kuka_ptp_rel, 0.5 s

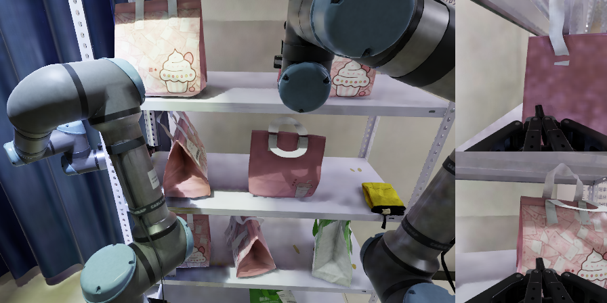R joints 8 -77 -83 -199 12 179, 363 -62 865, 100 -8 0, -8 -100 -1, 0. L joints -33 -110 -105 -145 23 180, 516 420 497, 55 -84 0, -84 -55 0, 0. Camera -349 10 966, 87 14 -47, 16 -99 0

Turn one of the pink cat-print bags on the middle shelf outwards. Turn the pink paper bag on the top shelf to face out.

R: PTP_REL {A1 -5.09, A2 -1.57, A3 1.27, A4 0.81, A5 -4.16, A6 -0.55}
R: GRIP(0.1)
L: PTP_REL {A1 -2.74, A2 0.67, A3 -0.91, A4 0.24, A5 -2.74, A6 0.00}
L: GRIP(0.0)
